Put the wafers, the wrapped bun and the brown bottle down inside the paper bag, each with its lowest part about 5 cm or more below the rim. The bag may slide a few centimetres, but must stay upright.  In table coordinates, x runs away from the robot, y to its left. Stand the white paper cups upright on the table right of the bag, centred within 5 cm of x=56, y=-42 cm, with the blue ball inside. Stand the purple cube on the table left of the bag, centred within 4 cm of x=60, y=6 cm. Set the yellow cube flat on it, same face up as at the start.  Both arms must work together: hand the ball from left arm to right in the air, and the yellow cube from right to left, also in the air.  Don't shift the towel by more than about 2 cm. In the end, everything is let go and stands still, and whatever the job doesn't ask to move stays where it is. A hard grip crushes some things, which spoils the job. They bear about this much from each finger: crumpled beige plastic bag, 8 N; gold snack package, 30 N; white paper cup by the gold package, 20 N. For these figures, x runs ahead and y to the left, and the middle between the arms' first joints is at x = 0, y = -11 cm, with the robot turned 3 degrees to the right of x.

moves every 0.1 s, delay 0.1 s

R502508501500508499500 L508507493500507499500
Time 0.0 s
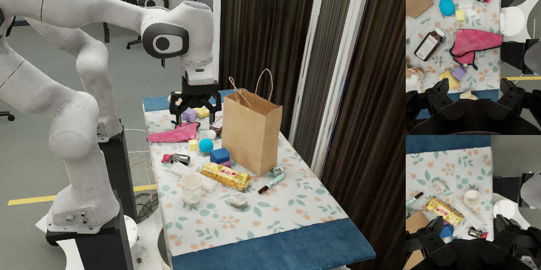C533 R495628456498600501401498483085e379544436 L472631577496600501401496484085e358543559

R504516502500516498500 L516515486500513497500
R503525502500522498500 L520523479500519498500
R500533502500525499500 L520531474500521499500
R497537502500527500500 L518536473500522501500
R497539502500527500500 L518537473499523502500
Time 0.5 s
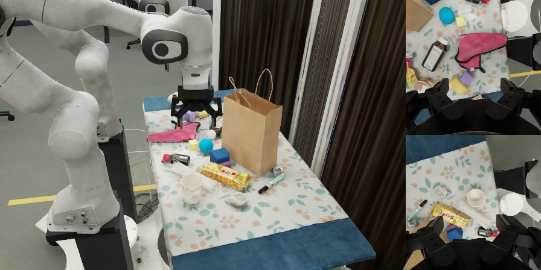C533 R496632457501600501400501504085e379543437 L477635572500600502400500502085e361542561

R497538502500527501500 L518536474499523502500
R497537502500527501500 L519535474499523502500
R497537501500528501500 L519535473499522501500
R497537501500528501500 L518535473499522501500
R497537501500527500500 L518535473499522501500
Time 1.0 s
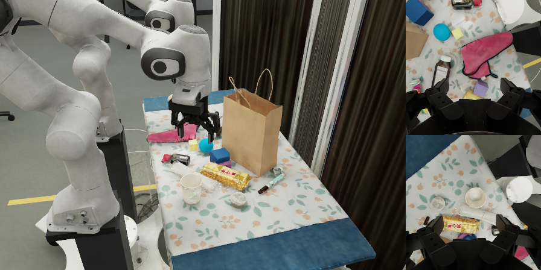C533 R495644458501600501407501537085e381542442 L483646563501600502405500530085e372538564

R497537501500527500500 L517535473499523501500
R497537501500527501500 L518534473499523501500
R496537501500527501500 L518534473500523501500
R496537501500527501500 L519534473500522501500
R497538501500528501500 L521533472500522501500
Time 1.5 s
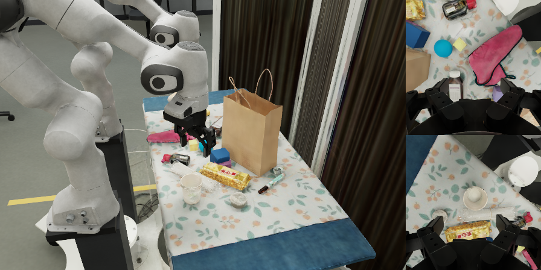C533 R494655458502600501425501566085e386541445 L488657554502600501417501556085e384536565

R496538501500528501500 L521533473500522502500
R496538501500527501500 L522534473500523502500
R496538501500527501500 L522534473500523501500
R496537501500527501500 L522535473500523501500
R496537501500527501500 L521535473500522501500
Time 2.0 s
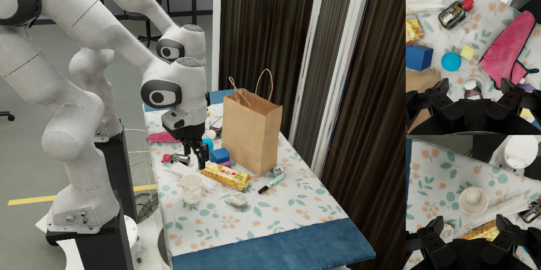C533 R493666459503600500451501587085e393538449 L494667545502600501436501577085e399536563

R495537501501527501500 L521535474500522501500
R496529500501520501500 L517526481500516501500
R495521500501512502500 L516525482500515501500
R495513499500506502500 L515522484500514501500
R495508500500504502500 L514521484500514500500
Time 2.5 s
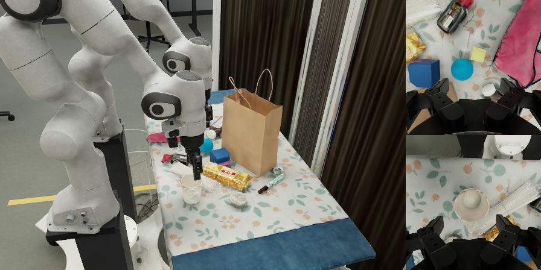C533 R492674459502600500474500597085e402537451 L500676537502600500455501589085e412538560

R496506500 L511518487500511500500
R496506500 L509517489500510501500
R496506500 L507516491501509501500
R495506500 L507516491501508501500
R495506500 L506515491501508501500
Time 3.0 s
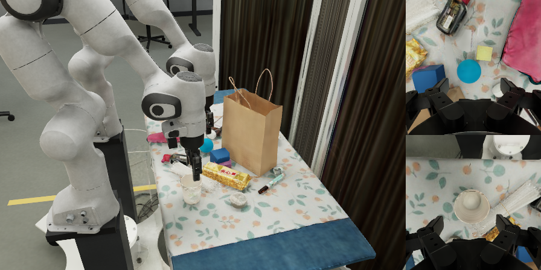C533 R492675459502600500475500597085e403537451 L502680533501600499467501594085e418540558

R495506500 L506516492501508501500
R495506500 L506515492501508501500
R497504500500500501500 L506515493501508501500
R499502500 L505513494501506500500
Re501500505 L505511496501504500500
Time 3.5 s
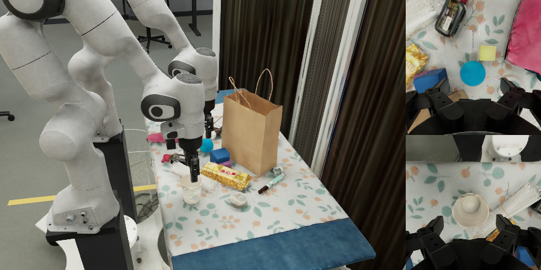C533 R490676459500600500477500597085e404537451 L503683531500600500474500596085e421541557

Re501501505 L504508497
L504507498
R502499499 L504506498
R502499499 L503506498
R502499500 L503506498
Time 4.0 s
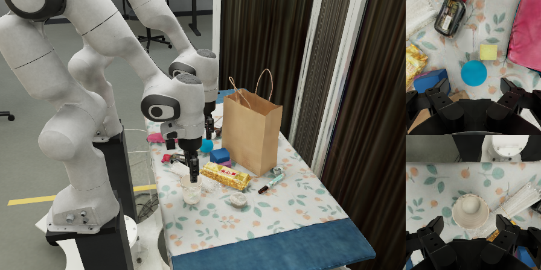C533 R490677459500600500478500597085e404537452 L503684530500600500475500597085e423542557

L502505498
L501503499
hold
hold
hold
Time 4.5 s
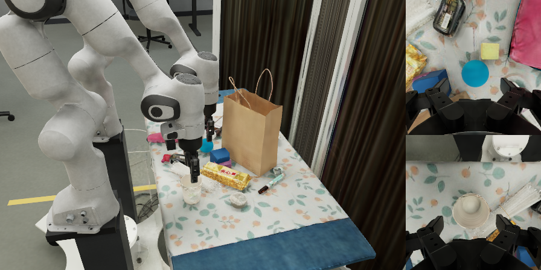C533 R491677459500600500476500597085e404537452 L504686530500600500477499597085e425543556

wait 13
R501509500 L501508500499500499500
R502519501500500498500 L503518500499500498500
R502527501 L502527500
R499534500 L501535501
R496537500 L501540501
R496537499 L502542502
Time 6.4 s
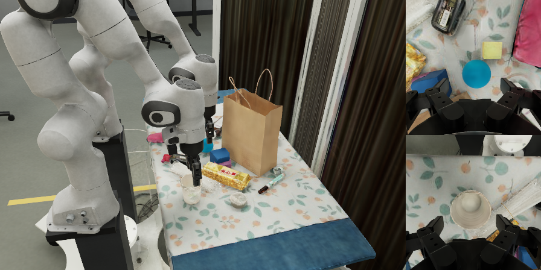C533 R492682460503600500476500597085e412536452 L504689529502600499478501597085e427544556

R495527499500501502500 L501534503
R494518499 L501525504
R495509500 L502516504501499502500
R498503500498500501500 L503511503
L504509503
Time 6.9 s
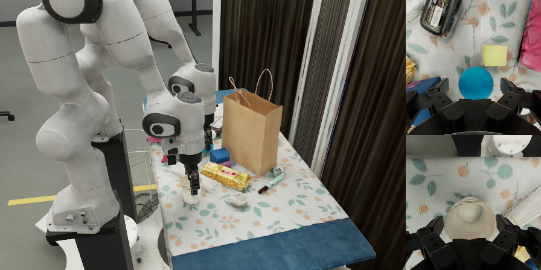C533 R490690460500600502477498597085e424537450 L503697530501600499478501598085e432547555

R499501500 L503509503
R499501499498500500475 L503509503501499502466
R499501499499501500475 L503508503501499502466
R498501499499501500477 L503509503501499502467
R498501499499500501492 L503509503501499502482
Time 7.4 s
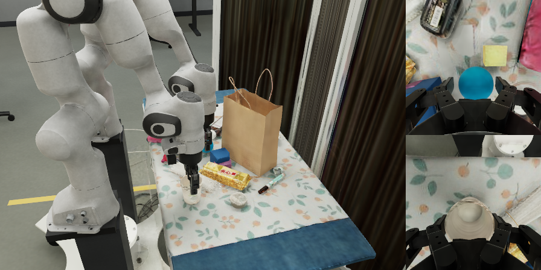C533 R490690460500600501477500597064e424537450 L503697530501600499478501597062e433547555

R498501499 L503509503
R498501499 L502508502
R498501499 L502507501
R498501499 L500505501
R499483496 L498482502498498502500
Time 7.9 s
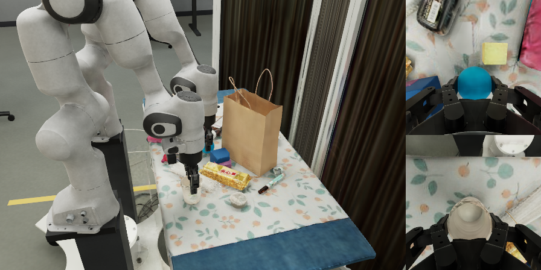C533 R491690460500600500477500597061e423536450 L504698530500600500477500597051e434548555

R500465492500500503500 L496460503497497503500
R510463486 L493449497490493503500
R523465483 L490442489483489503500
R533474486501499497500 L485446483478488501500
R536485488502498498500 L482453481477488501500
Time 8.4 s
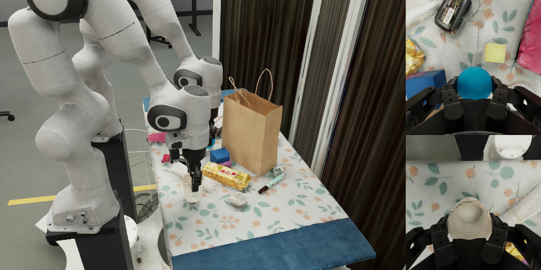C533 R493683455496600499478500598061e418536451 L504690529495599491468507594051e430545557

R539492492 L479461481477488500500
R542496496 L478466482477487501500
R544500501 L479467482477487500500
R545501504 L481466482478487500500
R545502506 L483464482478487499500
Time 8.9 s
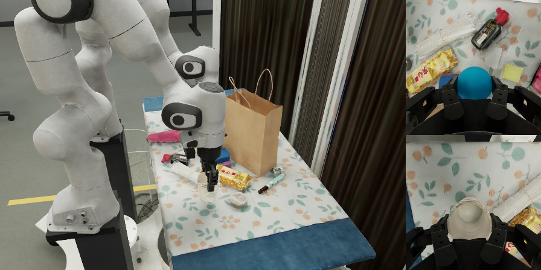C533 R506680451498600499477501597061e423536448 L501680521494592461450531581051e422541559

R545501508 L485462482478486499500
R545500508 L489460482478486499500
R546500508 L491459482478486499500
R546499508501500500500 L496457482478485498500
R546499508 L500456483478485498500
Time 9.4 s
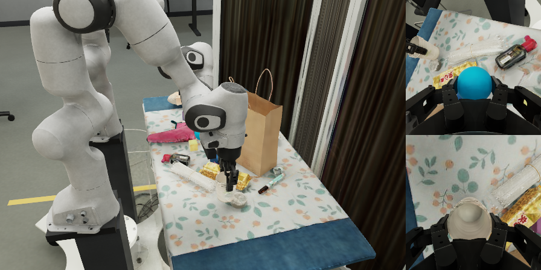C533 R520680452498600499477500597061e437539443 L499670514500578437434547559051e416539560

R545499508 L507454483478485498500
R544499508 L513451484478485498500
R534499508 L511460489484489497500
R537499509 L514462491486490496500
R542498510 L516463491487490496500
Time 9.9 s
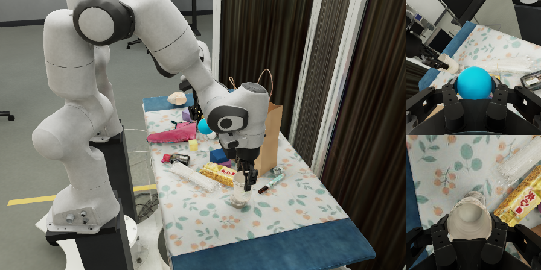C533 R534680453498600500477500597061e447543439 L503659507509561421424555535051e413538561

R548497511 L518462490486489496500
R542498511 L514467492489490497500
R540498512 L508474496492493497500
R535499511 L503480500495495497500
R532498511 L501484501497496496500
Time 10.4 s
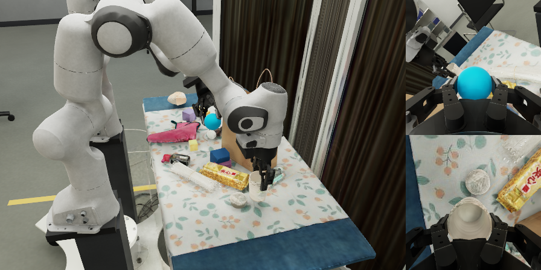C533 R547681453498600500477499597061e456547436 L509652504515553416422558522051e413538561

R529497511 L501485502497496496500
R525496511 L500485501497496496500
R521495511 L500485501497496496500
R518495510 L500485501498496496500
R517495510 L500486501498496496500
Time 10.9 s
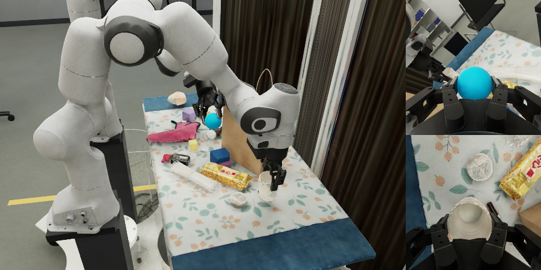C533 R555681454497600500477499597061e461551435 L509652504516552416421558521051e413538561

R516495510 L499487501498497496500
R516495510 L496491502499498496500
R514495510 L494496502
R512495510 L494500501
R509494510 L496501500
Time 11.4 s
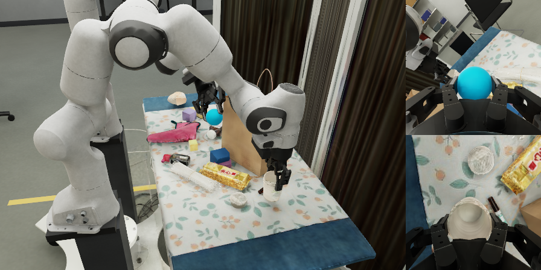C533 R558681454497600501478499597061e463553434 L510648505521550416423561517051e410538561

R507494510 L499502499
R506494510 L502502498
R506494509 L503501499
R505495508 L503501499
R503496506 L503501499
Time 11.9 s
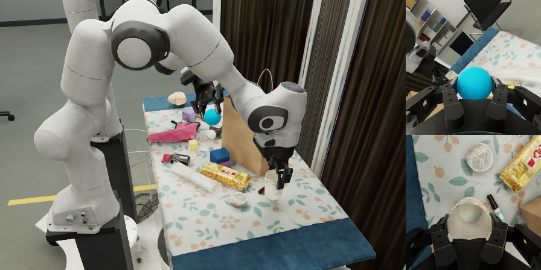C533 R560681455498600500477499597061e464553435 L508648505521550416423562517051e408537561

R502498502 L503501499
L503501499
L503501499
L503501500
L503501500
